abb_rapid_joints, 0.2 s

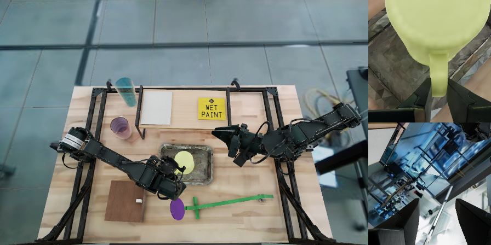R joints 26 66 65 -16 46 -122, -25 -105 378, 37 91 -18, -59 38 71, 34. L joints -25 114 85 -51 -27 -67, -98 52 92, 36 -35 -86, -69 -72 0, 13. Camera -300 -7 1038, 42 1 -91, 0 -100 -1
T_ROB_R: MoveAbsJ [25.8,66.0,65.3,-16.1,45.7,-121.9], vmax, fine, tool0;
T_ROB_R: g_MoveTo 34.3;
T_ROB_L: MoveAbsJ [-25.0,113.9,85.0,-50.6,-27.4,-67.2], vmax, fine, tool0;
T_ROB_L: g_MoveTo 13.1;

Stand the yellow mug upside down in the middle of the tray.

T_ROB_R: g_MoveTo 35.2;
T_ROB_L: MoveAbsJ [-25.1,114.9,82.8,-47.5,-27.5,-67.1], vmax, fine, tool0;
T_ROB_L: g_MoveTo 0.0;
